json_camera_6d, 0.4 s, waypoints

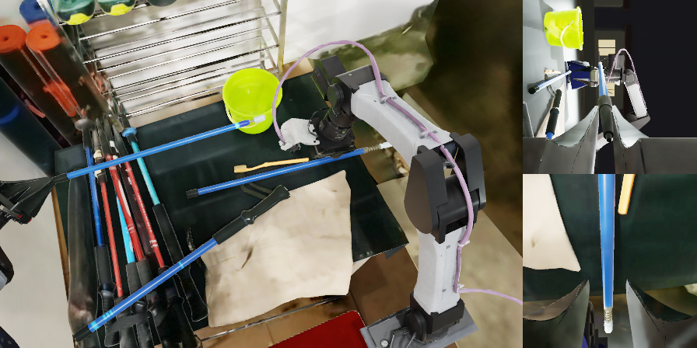R 165 -58 934, -20 44 88, -27 -88 38, 35. L -420 17 778, 59 -76 29, -7 -40 -91, 12. Camera 886, 0 -42 -91
{"right": {"position": [0.165, -0.058, 0.934], "rotation": [-0.942, 0.159, -0.295, -0.269, -0.884, 0.383], "gripper": 0.035}, "left": {"position": [-0.420, 0.017, 0.778], "rotation": [-0.808, -0.514, 0.289, -0.071, -0.402, -0.913], "gripper": 0.012}}

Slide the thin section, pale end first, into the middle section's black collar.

{"right": {"position": [0.165, -0.053, 0.952], "rotation": [-0.949, 0.168, -0.265, -0.270, -0.869, 0.416], "gripper": 0.034}, "left": {"position": [-0.429, 0.021, 0.788], "rotation": [-0.812, -0.496, 0.308, -0.086, -0.420, -0.904], "gripper": 0.000}}
